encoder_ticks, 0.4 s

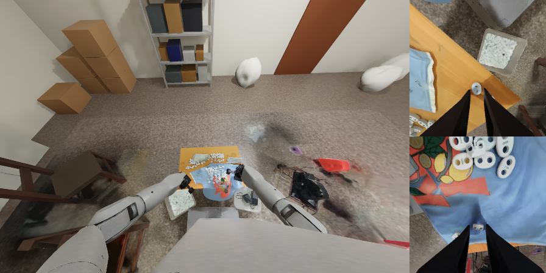R joints -8 -19 36 54 41 -29 50, 400 -208 18, -6 1 -100, 95 -29 -6, 27. L joints 17 35 -70 -62 -53 -6 42, 353 237 15, -1 -2 -100, -69 72 -1, 22. Torso joints -170. Base. Camera 163 60 1072, 54 1 -84, 0 -100 -2
1957,1835,2461,2667,2515,1721,2614,27,2243,2447,1250,1337,1446,1974,2526,22,-170,0,0,2048

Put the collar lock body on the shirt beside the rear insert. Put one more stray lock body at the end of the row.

1958,1825,2461,2697,2515,1701,2631,28,2243,2464,1252,1295,1448,1980,2552,23,-170,0,0,2048
